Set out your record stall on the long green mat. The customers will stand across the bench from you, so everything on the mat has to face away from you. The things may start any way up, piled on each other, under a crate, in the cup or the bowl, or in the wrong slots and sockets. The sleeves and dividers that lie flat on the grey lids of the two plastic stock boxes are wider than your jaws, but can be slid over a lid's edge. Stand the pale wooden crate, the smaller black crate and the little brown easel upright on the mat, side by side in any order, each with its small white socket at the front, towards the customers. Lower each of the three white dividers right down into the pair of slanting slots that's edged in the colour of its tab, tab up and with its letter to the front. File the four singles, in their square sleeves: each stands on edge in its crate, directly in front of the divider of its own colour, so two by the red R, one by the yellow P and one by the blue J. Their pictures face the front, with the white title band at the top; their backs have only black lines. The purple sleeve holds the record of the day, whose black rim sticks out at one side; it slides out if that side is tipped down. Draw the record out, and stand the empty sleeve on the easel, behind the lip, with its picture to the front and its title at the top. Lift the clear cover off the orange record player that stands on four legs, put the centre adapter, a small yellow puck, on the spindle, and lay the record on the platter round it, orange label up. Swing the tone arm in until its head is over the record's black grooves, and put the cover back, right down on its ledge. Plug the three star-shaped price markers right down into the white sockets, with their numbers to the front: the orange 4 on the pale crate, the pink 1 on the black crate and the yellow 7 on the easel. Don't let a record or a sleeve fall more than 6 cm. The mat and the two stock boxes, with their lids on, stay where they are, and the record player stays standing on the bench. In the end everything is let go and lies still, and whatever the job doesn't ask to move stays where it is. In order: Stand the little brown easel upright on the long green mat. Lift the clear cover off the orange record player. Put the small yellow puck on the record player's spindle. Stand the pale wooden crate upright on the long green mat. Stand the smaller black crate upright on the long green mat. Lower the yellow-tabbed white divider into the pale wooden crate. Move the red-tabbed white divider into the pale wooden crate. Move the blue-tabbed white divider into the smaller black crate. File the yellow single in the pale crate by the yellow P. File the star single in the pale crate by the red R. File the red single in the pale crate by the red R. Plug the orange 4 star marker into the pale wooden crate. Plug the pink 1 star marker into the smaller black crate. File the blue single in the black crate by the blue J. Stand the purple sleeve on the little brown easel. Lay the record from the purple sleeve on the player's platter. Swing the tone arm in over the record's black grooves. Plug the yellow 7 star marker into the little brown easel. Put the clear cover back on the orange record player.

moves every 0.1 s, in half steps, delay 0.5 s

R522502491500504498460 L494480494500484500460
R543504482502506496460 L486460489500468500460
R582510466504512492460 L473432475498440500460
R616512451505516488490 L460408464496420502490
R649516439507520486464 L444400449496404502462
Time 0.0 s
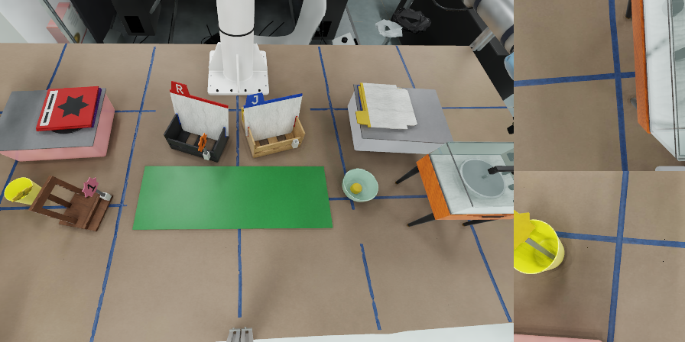C565 R288648337507599491401505485088 L697640349505600501400504506088

R672518430507524484479 L431396437496394502477
R686520427509526482491 L417406426496390502489
R694522423509526480491 L408414418496386502489
R698522423509526480500 L400428411496386502500
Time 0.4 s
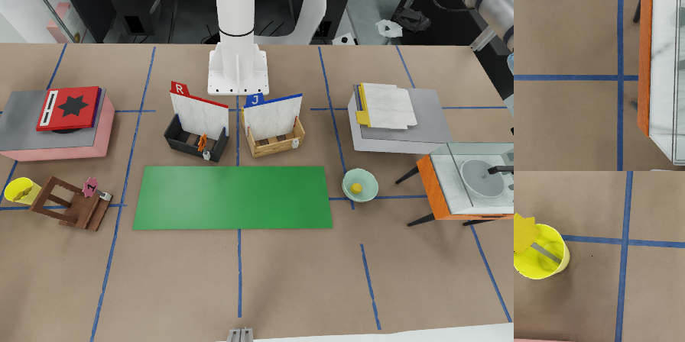C565 R294649334508599492401507489060 L695635347504600502401504490060

R698522421509526480500 L396438405496384502500
R682520429509524482500 L391452403498384502500
R665518436507522484500 L389464401498384502500
R633514448507518488500 L391474403498388502500
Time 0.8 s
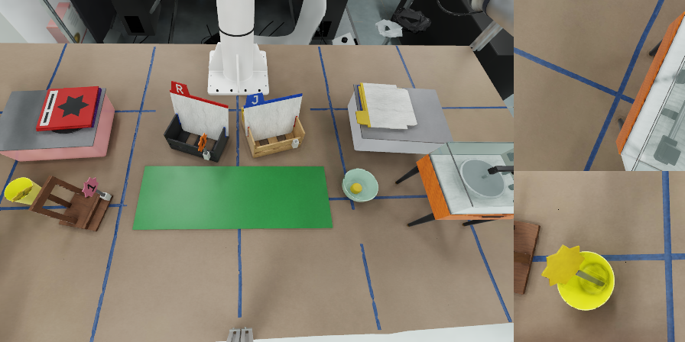C565 R314651326514599494401514499038 L687624339503600502415503448036

R606512459504514490500 L392480405498392502500
R571508473504510494500 L408486420498408502500
R545504484502506496500 L423492432498424500500
R524502491 L446496453498448500500
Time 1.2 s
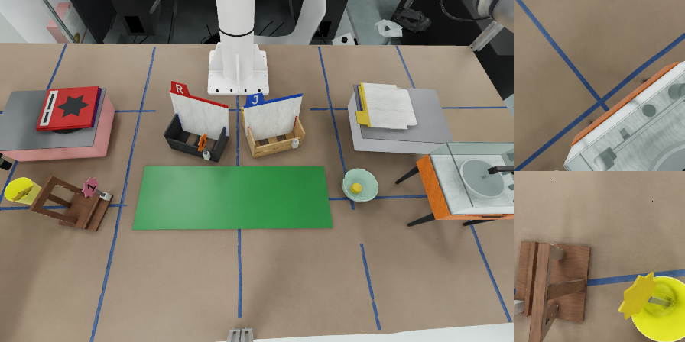C565 R337653317521598495403521510038 L675616328501600501449502414036

R512500497 L465498470498468500500
R506500498 L481498483500484500500
R504500498 L490500492500492500500
L494500496
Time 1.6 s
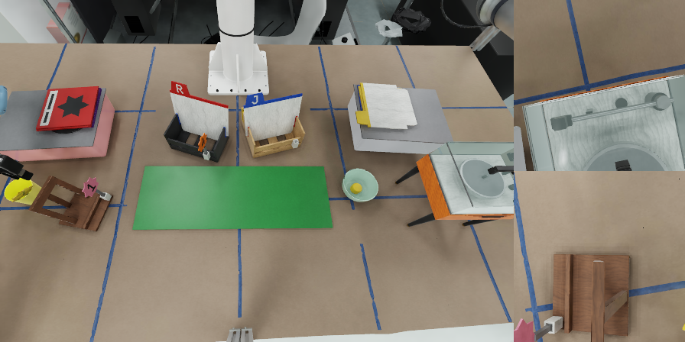C565 R348655312524597496404525516038 L663614318500600501489501401036

L496500498
hold
hold
hold
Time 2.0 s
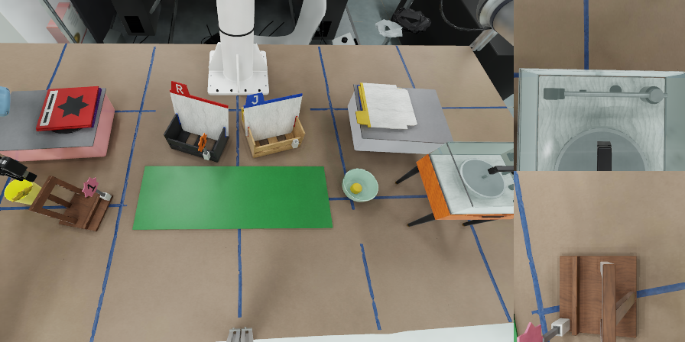C565 R350655312525597496405525517038 L659614314500600500502500400036

hold
hold
R506518502 L502520500
R514534503 L502542500
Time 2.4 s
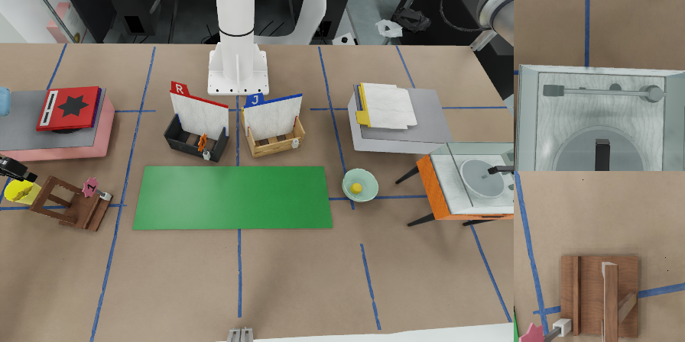C565 R350655312525597496405525517038 L658614314500600500503500400036

R520556501 L502564500498502498500
R524570501 L504582500
R524570499 L504582500
R520566499 L504576500
R514548499 L502556502
R508530498 L502538502
R504516498500500500462 L502520502500500500464
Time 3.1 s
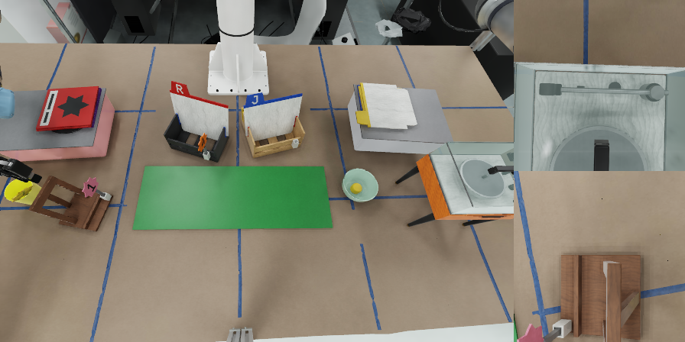C565 R352659312525597496405525517038 L658619314500600500502500400036

R502506500500500500462 L504508502500500500464
R500502500500500500462 L504502502500500500464
hold
R500500500500500500476 L504500502500500500478
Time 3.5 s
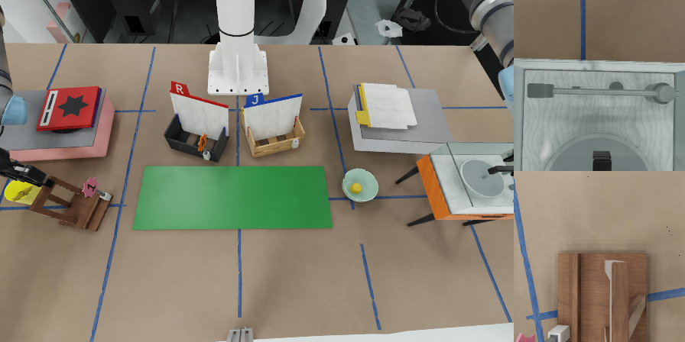C565 R354666312525597496405525517038 L658627313501600500502500400036

R500500500500500500488 L504500502500500500486
R500500500500500500488 L502500502500500500486
R500500500500500500488 L502500502500500500486
hold
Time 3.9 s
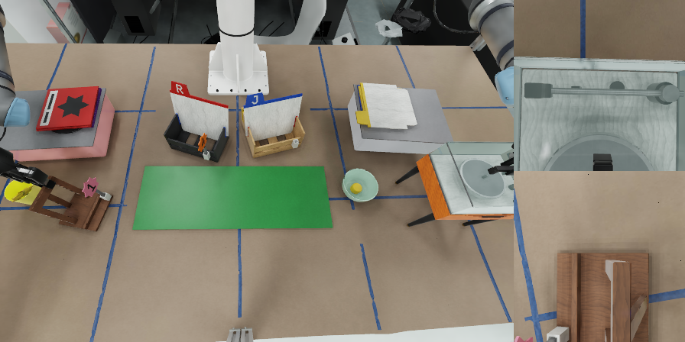C565 R354667312525597496405525517013 L658628313501600500502500400015

R500476500 L502490502
R500454500 L502480502
R516442503500510500490 L502454502
R534436506500518500490 L502428500
R573454516500538500490 L500396498
R609470521500556500490 L500370496
R649486531500576500490 L524366501
R676496536500590500490 L548370504
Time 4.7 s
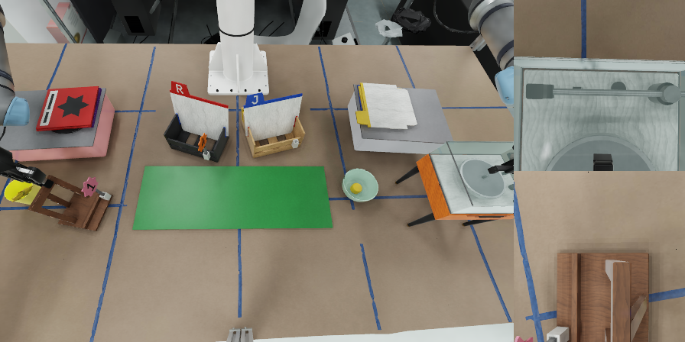C565 R354664312525597496405525517013 L659627314501600500502500400015

R694502541498600500490 L592376512
R706502544498606498490 L629382518
R712502544498608498490 L663390526
R714502544498608498490 L687398531
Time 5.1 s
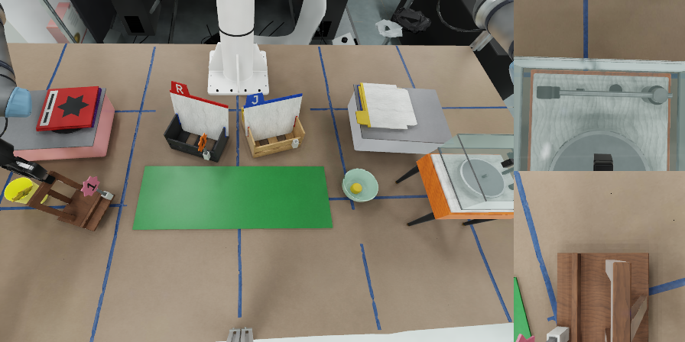C565 R364659313523597492409525533013 L659615314501600500502500400015

R714502544498608498490 L702416538
R712502546498606498490 L712432542
R692502543498598498490 L712472548
R674502538500588500490 L712508554
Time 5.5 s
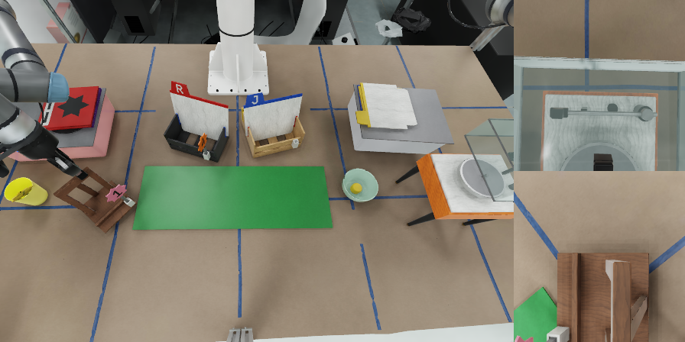C565 R387660318518597483430524567013 L671601316501600500501500400015

R637500533500570500490 L688564553
R607500525500554500490 L668612556
R571500517500536500490 L630656550
R542500510500522500490 L598684543
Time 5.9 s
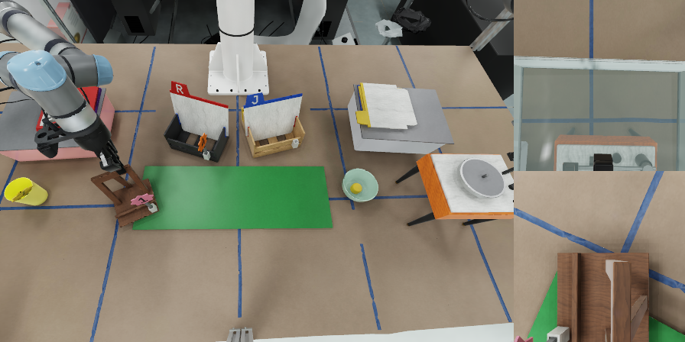C565 R412661323509597477466525591013 L695592320501600500502500400015

R522500505500512500490 L564704537
R510500502 L537718530
R506500500 L513724525
L497728520
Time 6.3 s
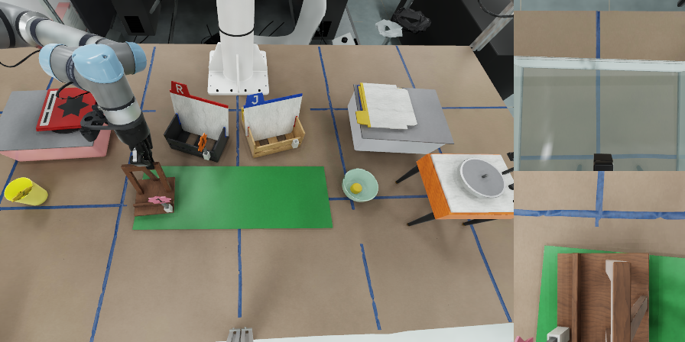C565 R428661327502597475493525597013 L717600326501600500501500400015

L485726517
L477724515
L475704513
L473684511500500502490
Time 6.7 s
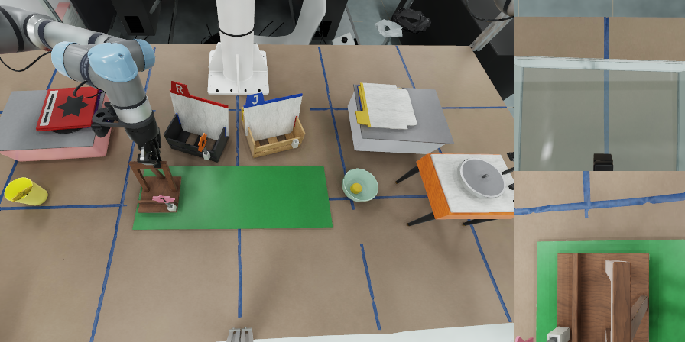C565 R431661327501597475498525597013 L724625330501600500502500400015

L478648509
L482616507
L488578505
L492546504
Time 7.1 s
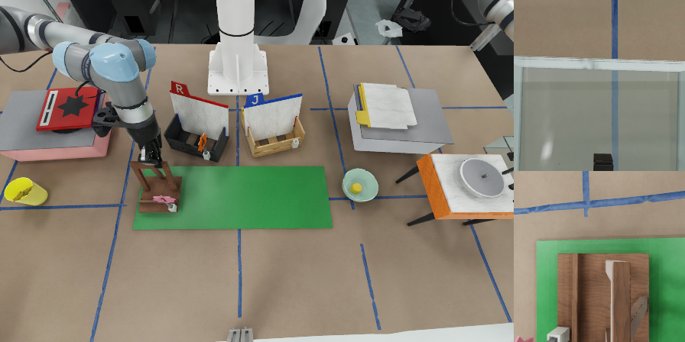C565 R431661327501597475498525597013 L723652332501600500501500400015

L494526502
L496512500
L498506500
hold
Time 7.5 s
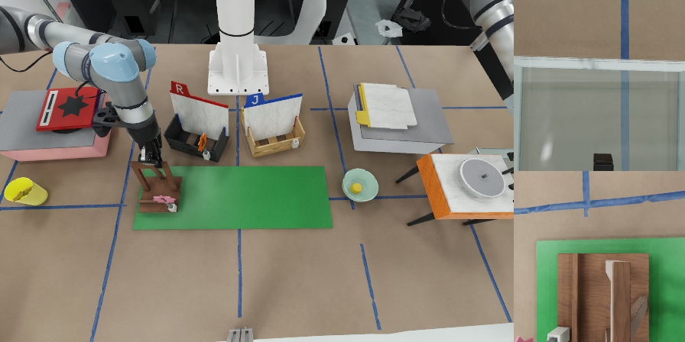C565 R431661327501597475498525597013 L720669333500600500501500400015

hold
hold
hold
hold
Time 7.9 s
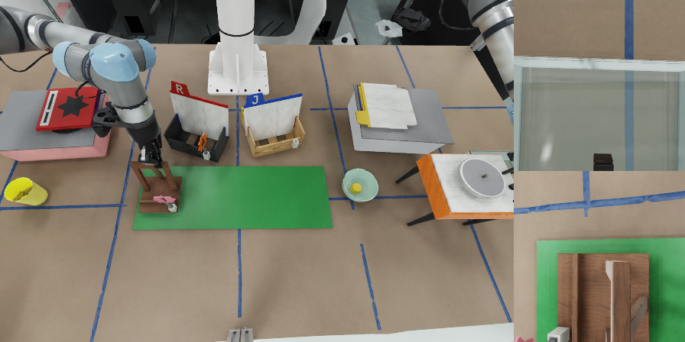C565 R431661327501597475498525597013 L720672333500600500501500400015

R502512500 L500510500500498502490
R504524500 L500522498
R504530500 L500528498
R504532502 L500526496
R502524502 L498520496
R502516502 L498512496
R502510502 L498506498
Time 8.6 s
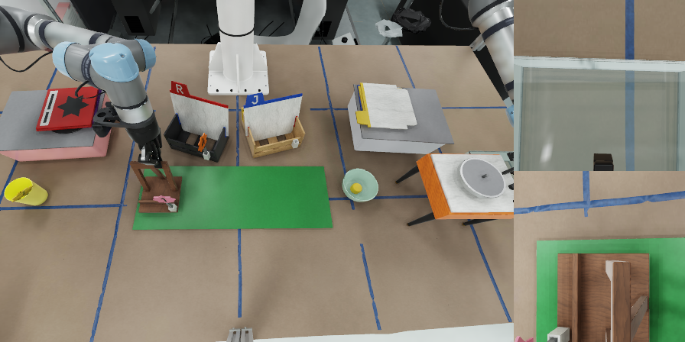C565 R431662327501597475498525597013 L720673333500600500502500400015

R502506502
hold
hold
hold
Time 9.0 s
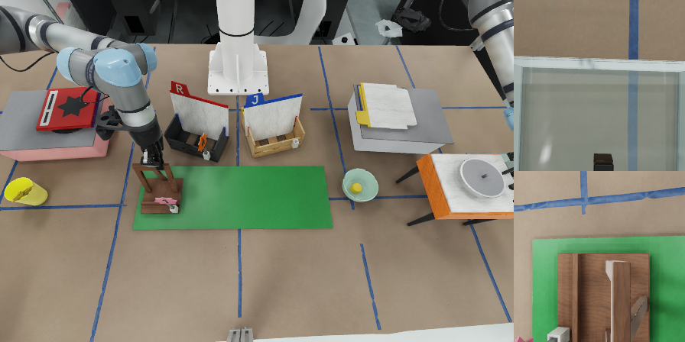C565 R432665327501597475498525597013 L720676333499600500503500400015

hold
hold
hold
R500498500500500500518 L500498500502500500518
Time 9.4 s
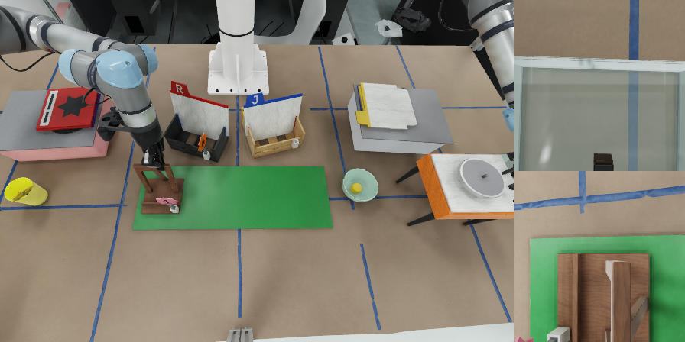C565 R432666327501597475498525597013 L720676333499600500502500400015

R500498500500500500518 L500498500502500500518
R500498500500500500518 L500498500502500500518
R500496500500500500518 L500498500500500500518
R500474506500498500510 L502474500500500500511
R500452510 L502450500
R511428523500490500500 L487428519500510500516
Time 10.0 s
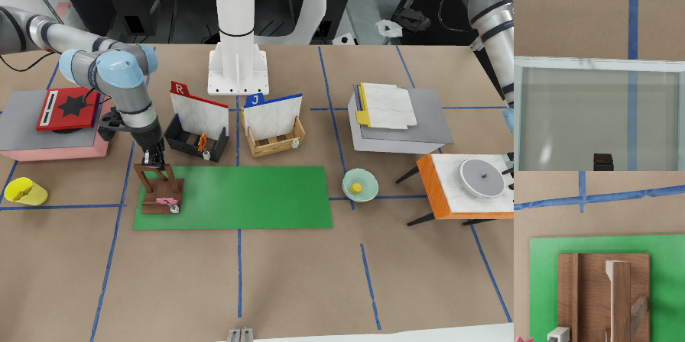C565 R432666327501597475498525597013 L720676333499600500502500400015

R521410531500482502500 L470414541500520500516
R558408549504456504500 L436406575500538500516
R589412562508432508500 L407402604500552500516
R619426576510410510500 L376404620500564500500
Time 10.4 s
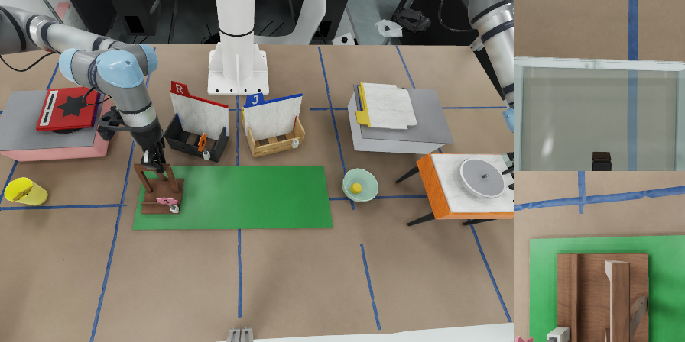C565 R432664328500597475498525597031 L719675332499600500502500400032

R642440587511394513500 L352406627500572500500
R654460593511386513500 L330416620500576500500
R662476598513382513500 L312424613500578500500
R663498600513382513500 L299438597500580500500
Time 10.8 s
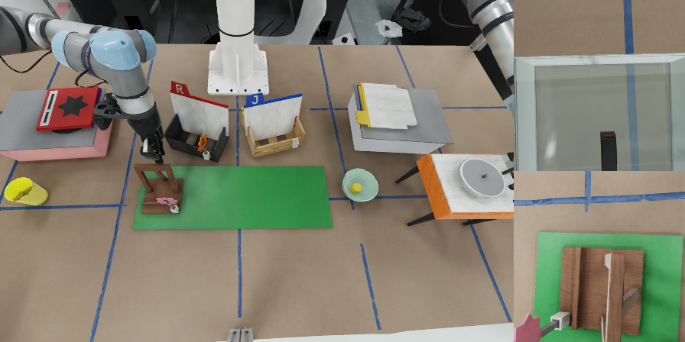C565 R436654332502597476487524596031 L715664338499600501492500400049

R663518600513380513500 L288450582498580500500
R660540598513380513500 L279466562498580500500
R658558596513380513500 L274478545498580500500
R652576593513380515500 L271496525500580500500
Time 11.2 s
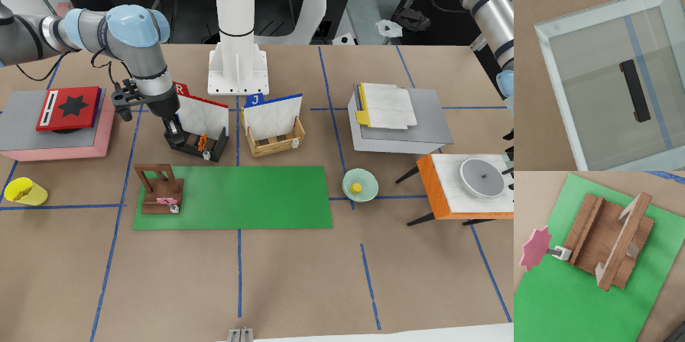C565 R453647342506598483446518582031 L697653352499600501463500407049

R646590589513380515500 L269510507500580500500
R632596582511388513500 L272528487500582500500
R619596574511396513500 L273542469498582500500
R597582559510414508500 L282560450498582500500
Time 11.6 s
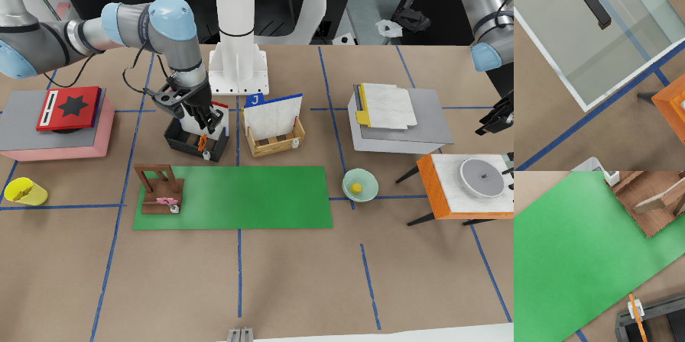C565 R472650354507599492412510547031 L671648361499600500434500425049

R578570548508430508500 L289574434498582500500
R553548531506454504500 L302590416498580500500
R533530520504472502500 L316604403500580500500
R518516511502484502500 L335616390500580500500
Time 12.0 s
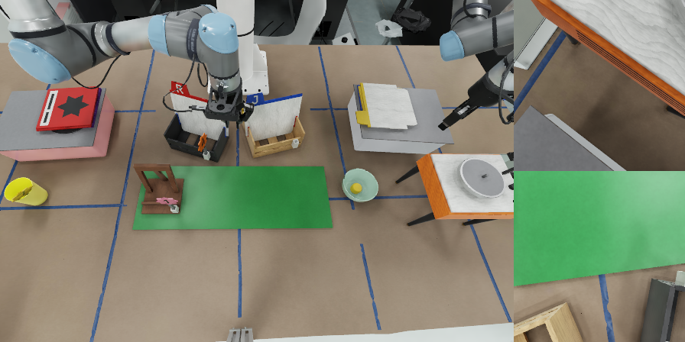C565 R488660364503600500400503500031 L644649361500600501413500450049

R510508506500492500500 L349624383500578500500
R506504502 L375616390500570498500
R504502502 L397606399498560498500
L422586418498548500500
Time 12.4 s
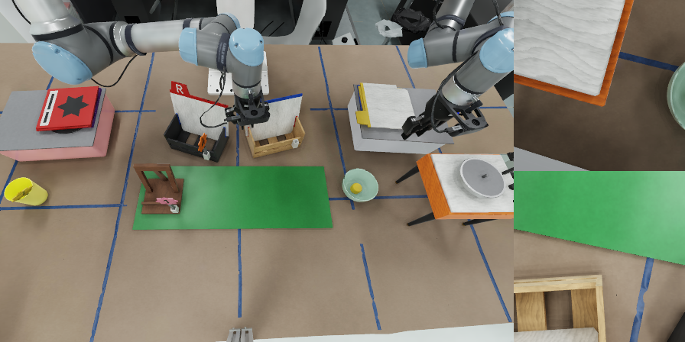C565 R497668369500600503403500474031 L619658352500600500402500482049

L441570433498538500500
L462548456500526500500
L477532473500516500500
L489518485500508500500
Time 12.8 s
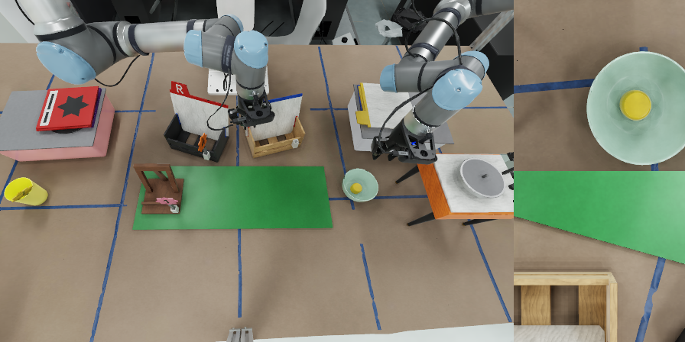C565 R498669370499600503404500471031 L602672338500600500401500514049

L494510494
L498506498
L498504500
L500504500
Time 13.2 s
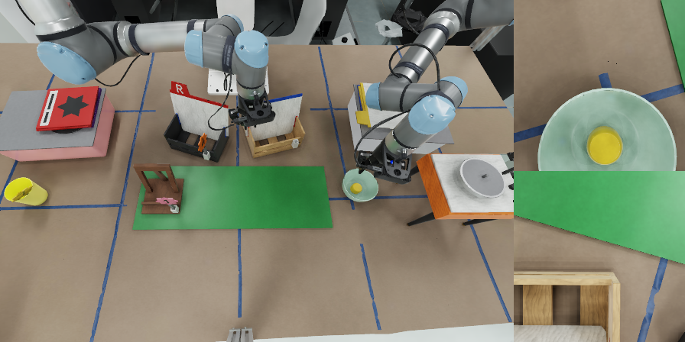C565 R498669370499600503405500470031 L595679331500600499404500528049

hold
hold
hold
hold
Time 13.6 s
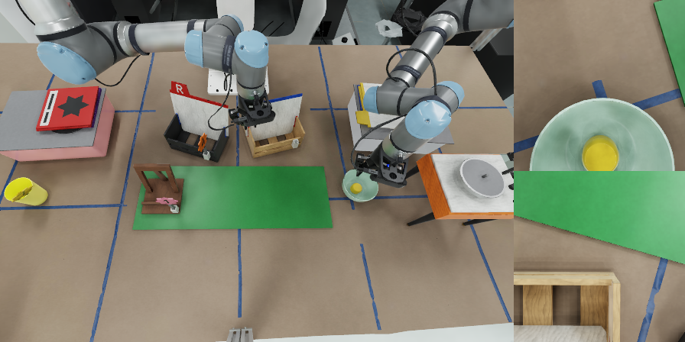C565 R498669370499600503404500470031 L595680330500600499404500529049

hold
R500518500 L498520490
R500536500 L495540478
R500556500 L491568470
